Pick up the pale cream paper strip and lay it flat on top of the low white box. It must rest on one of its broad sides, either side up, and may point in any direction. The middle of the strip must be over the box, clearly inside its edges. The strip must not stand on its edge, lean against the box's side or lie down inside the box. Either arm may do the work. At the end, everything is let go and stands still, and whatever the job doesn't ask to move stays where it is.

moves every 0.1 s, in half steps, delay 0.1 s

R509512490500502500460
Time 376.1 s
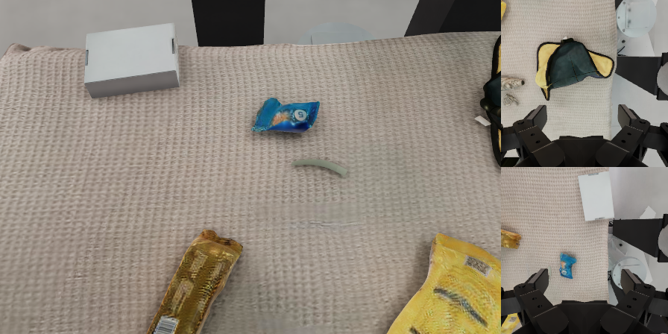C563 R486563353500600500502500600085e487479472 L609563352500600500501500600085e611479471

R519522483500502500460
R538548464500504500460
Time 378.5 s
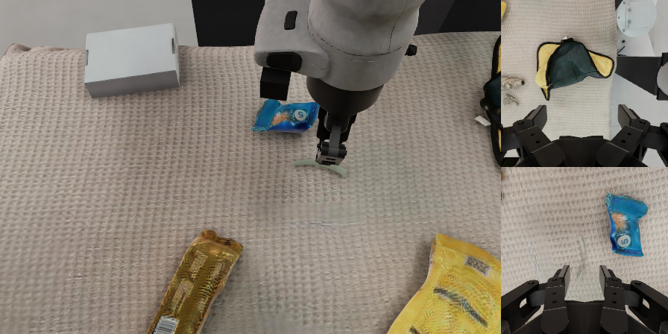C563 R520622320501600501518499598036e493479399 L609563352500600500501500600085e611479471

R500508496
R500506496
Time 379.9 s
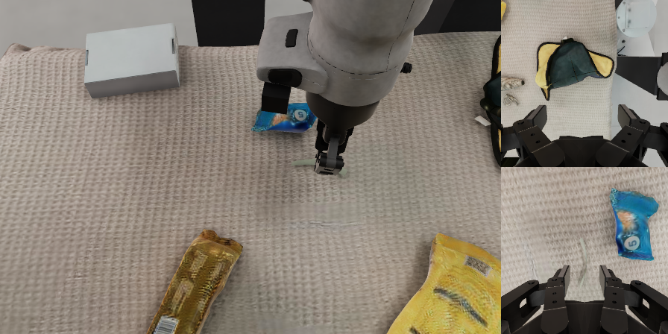C563 R520628320500600500518500598036e494482394 L609563352500600500501500600085e611479471

R500532502
R500522498
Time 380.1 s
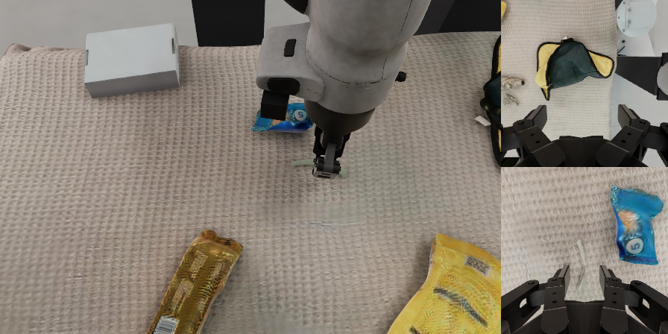C563 R520631320500600500519500598036e494483392 L609563352500600500501500600085e611479471

R500514496
R500510496
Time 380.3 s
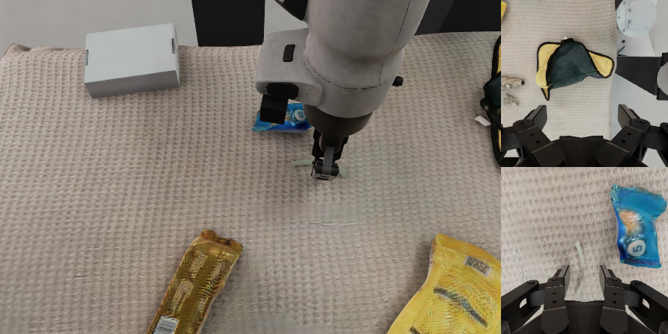C563 R520633321500600500519500598036e494484391 L609563352500600500501500600085e611479471

R500506496
R500504498
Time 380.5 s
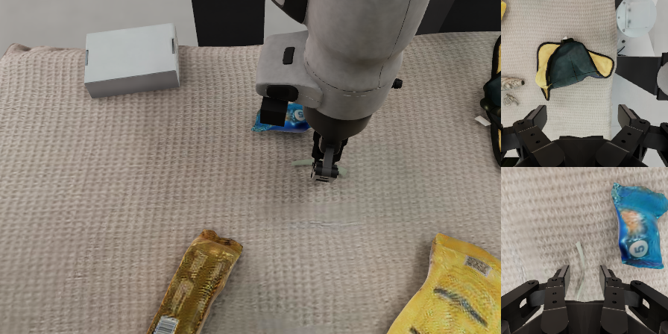C563 R520634320500600500519500598036e494485390 L609563352500600500501500600085e611479471

R500502498500500500464
R500502498500500500464
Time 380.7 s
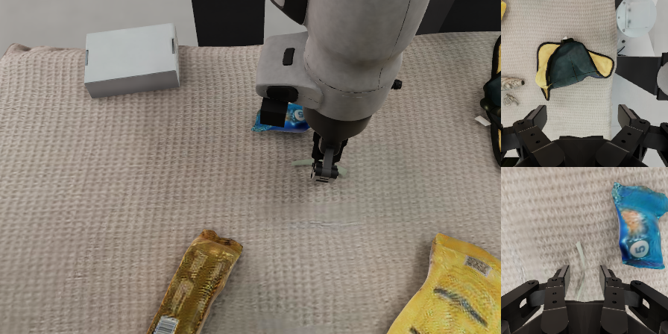C563 R520634320500600500519500598034e494485390 L609563352500600500501500600085e611479471

R500500498500502500468
R500500498500502500477
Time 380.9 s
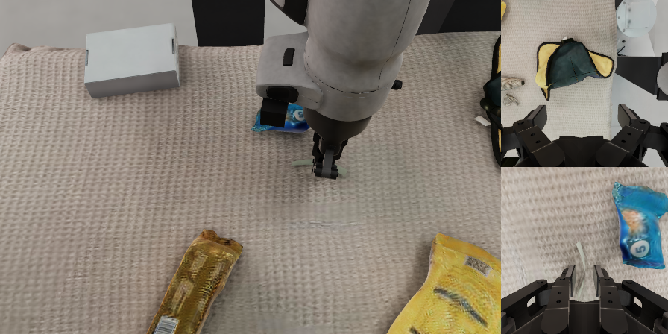C563 R520634320500600500519500598018e494485390 L609563352500600500501500600085e611479471

R500498500500500500487
hold
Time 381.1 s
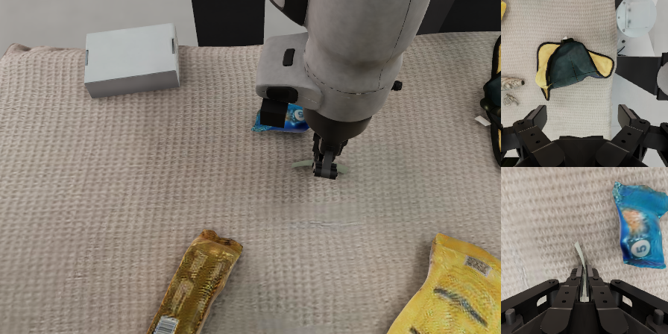C563 R520634320500600500519500598003e494485390 L609563352500600500501500600085e611479471

R500496502
R500494500
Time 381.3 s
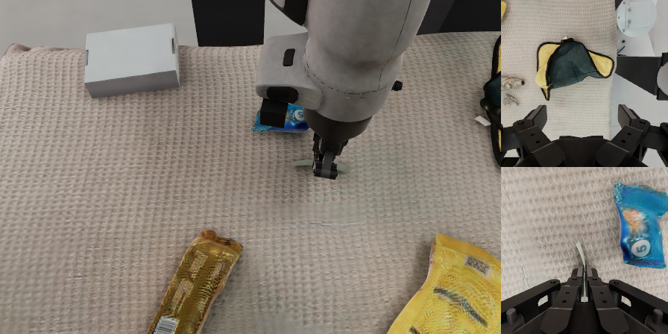C563 R520634320500600500519500598002e494485390 L609563352500600500501500600085e611479471

R500484502
R500472502
R492438508
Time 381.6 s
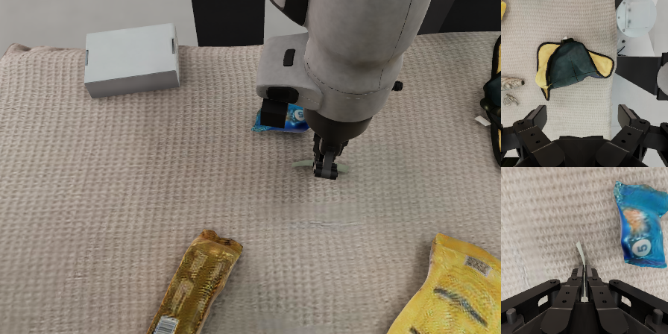C563 R520634320500600500519500598002e494485390 L609563352500600500501500600085e611479471

R485404515
R475392525
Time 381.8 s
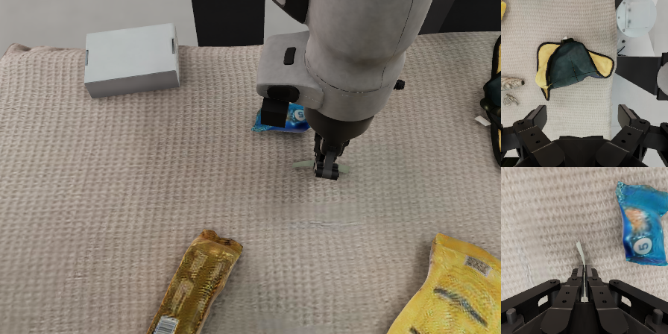C563 R520632319500600499519501598002e494484392 L609563352500600500501500600085e611479471

R468394534
R472424538
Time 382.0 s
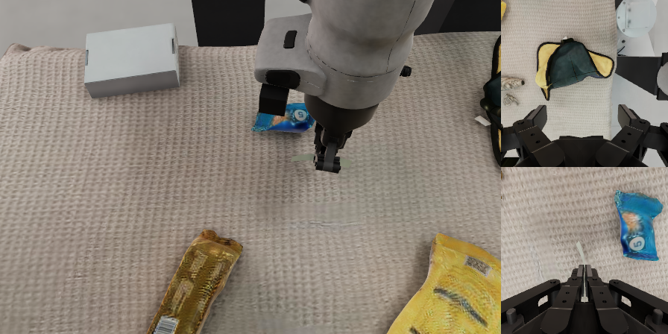C563 R519625318499600499520501598002e494481396 L609563352500600500501500600085e611479471

R480454541
R488478537
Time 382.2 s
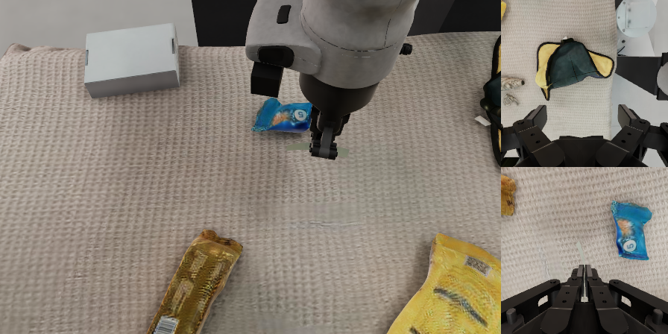C563 R517619318499600498520502598002e493478401 L609563352500600500501500600085e611479471

R494490534506498498498
R496494530506498498498
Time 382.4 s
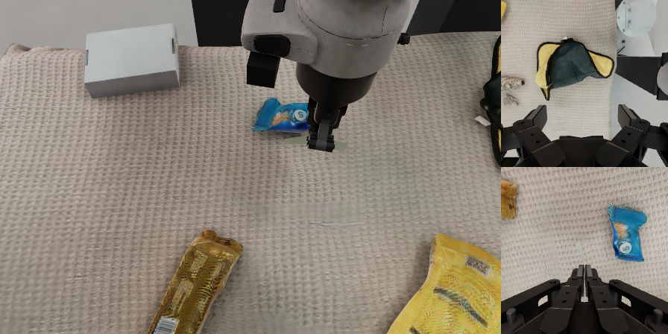C563 R516618319499600498520502598002e493478403 L609563352500600500501500600085e611479471

R496492526506498496498
R497490520
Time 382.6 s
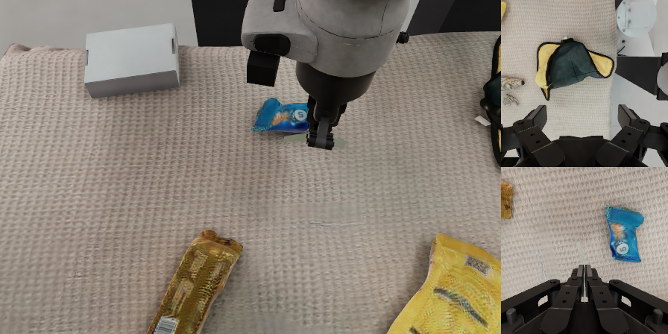C563 R516618321499600499520501598002e492477403 L609563352500600500501500600085e611479471

R495490512
R496492506
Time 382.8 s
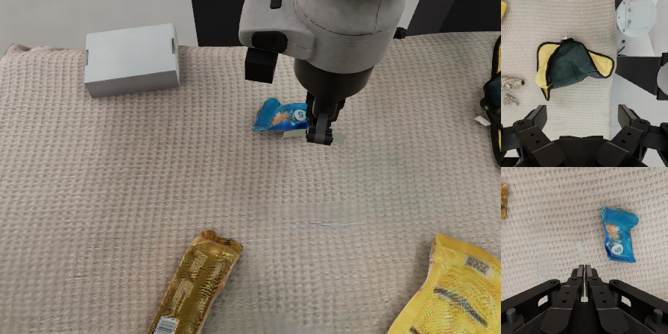C563 R516618322500600501519499598002e492477404 L609563352500600500501500600085e611479471

R500496504
hold
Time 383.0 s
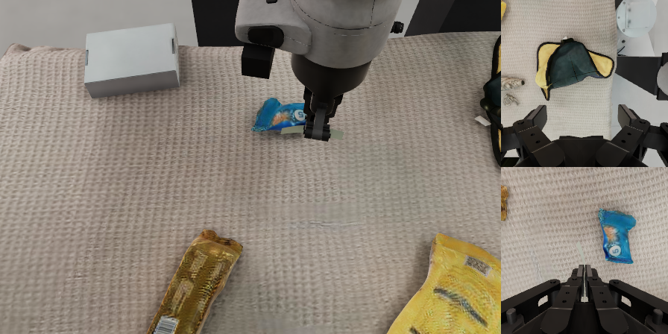C563 R516617323500600501519499598002e492476406 L609563352500600500501500600085e611479471

hold
R502504498
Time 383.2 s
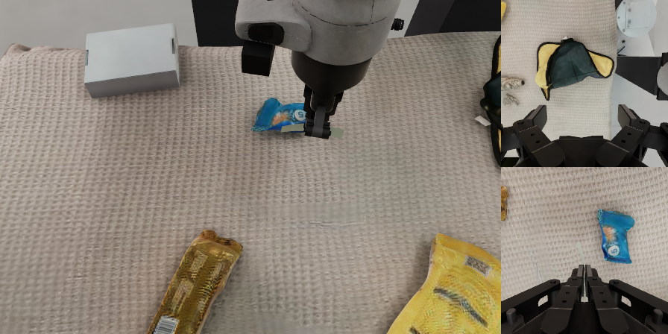C563 R516617323500600501519499598002e492476406 L609563352500600500501500600085e611479471

R500502496
R500502496
R500502496
R500502496
R500502496
R500502496
R488494505504498500498
R475484513508496498498
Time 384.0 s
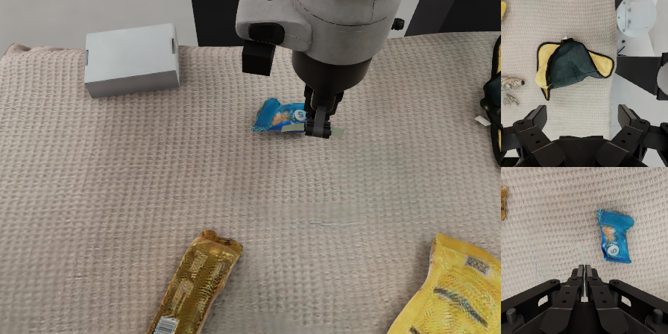C563 R516617323500600501519499598002e492476406 L609563352500600500501500600085e611479471

R446470529518492497498
R421454541524488497498
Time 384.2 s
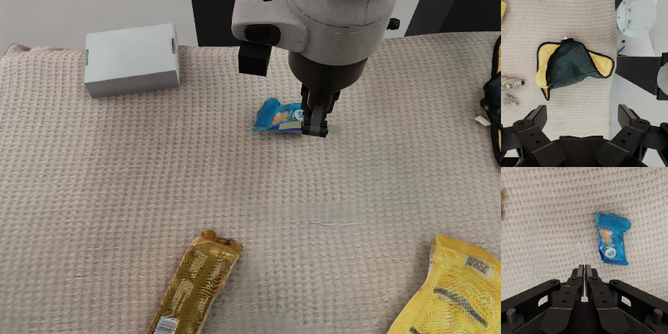C563 R515617324501600503518497598002e492476406 L609563352500600500501500600085e611479471

R390446558530484496498
R374442569534482496498
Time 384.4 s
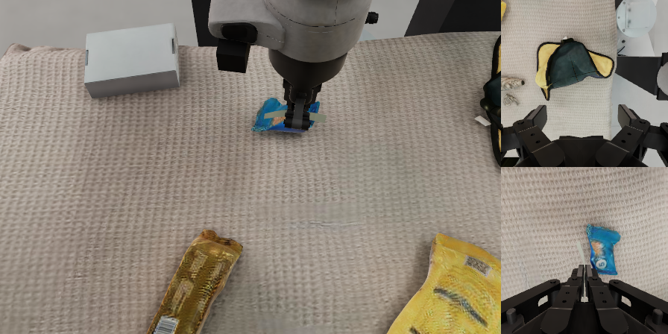C563 R508614328501599511515488598002e490475409 L609563352500600500501500600085e611479471

R363452578538480496498
R363460582540478496498
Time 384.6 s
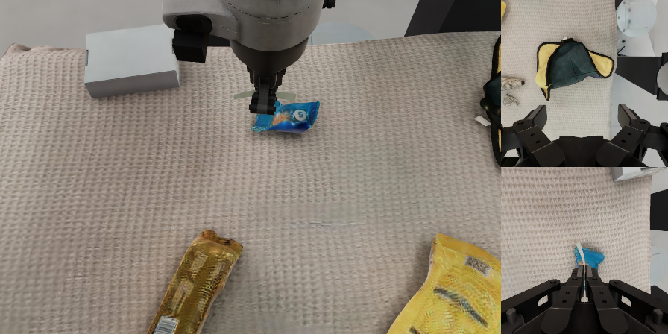C563 R499610334502598521510479597002e489474412 L609563352500600500501500600085e611479471

R363476584542478498498
R359488584542476500498
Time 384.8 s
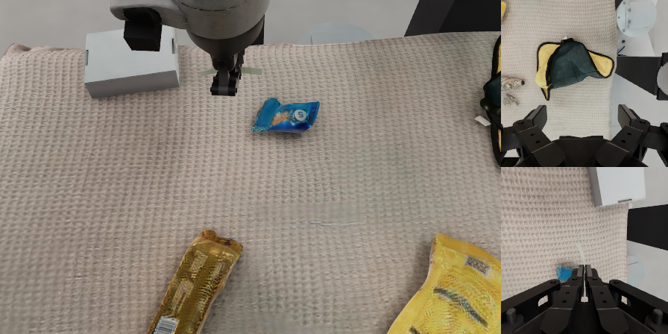C563 R489608340503595532505468595002e487473414 L609563352500600500501500600085e611479471

R355506582542476504498
R353522580544476505498
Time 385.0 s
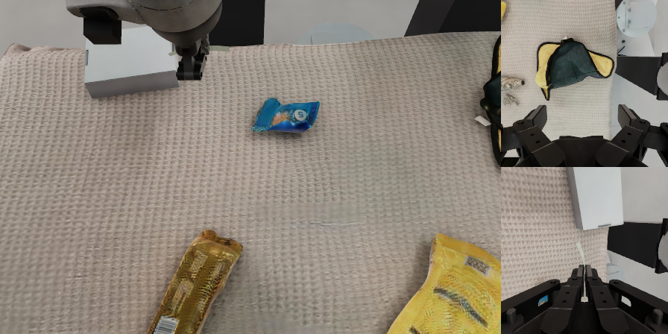C563 R481607346502592539501461592002e485473414 L609563352500600500501500600085e611479471

R368544568542476506498
R382560557540478506498
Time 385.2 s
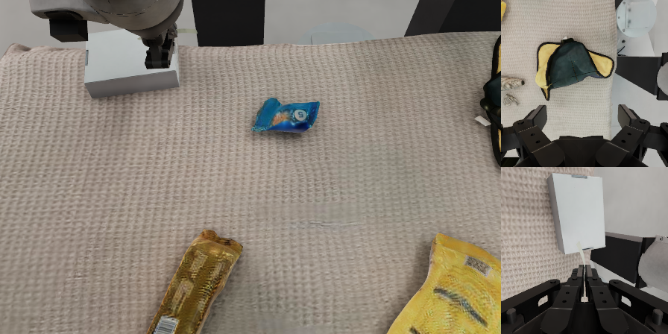C563 R468607354499586551495449586002e483474412 L609563352500600500501500600085e611479471

R412570539534482508498
R432572524530484508498
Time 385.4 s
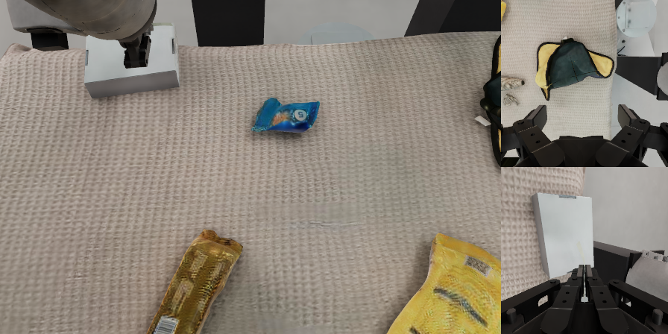C563 R460611359496581558491442581002e481476407 L609563352500600500501500600085e611479471

R455560507522488507498
R470548496514490505498
